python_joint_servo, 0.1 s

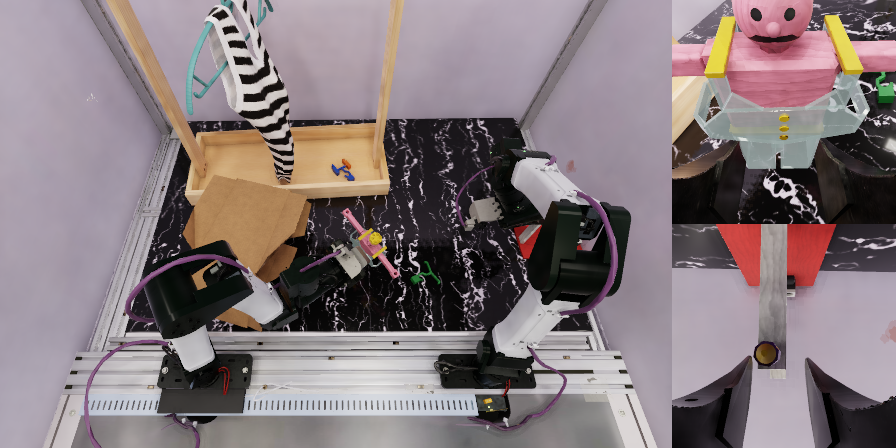R joints -7 103 74 -58 35 -100, 327 -470 129, -1 -57 -82, 100 2 -2, 42. L joints -59 103 24 73 -7 17, 253 -39 97, 62 -78 -9, -76 -57 -30, 54. Camera -118 7 853, 51 2 -86, 0 -100 -2
right.servo_j([-0.116, 1.794, 1.298, -1.010, 0.607, -1.750])
right.gripper.move(0.042)
left.servo_j([-1.027, 1.802, 0.425, 1.283, -0.123, 0.296])
left.gripper.move(0.054)

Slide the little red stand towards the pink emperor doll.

right.servo_j([-0.121, 1.793, 1.258, -0.958, 0.607, -1.757])
left.gripper.move(0.014)
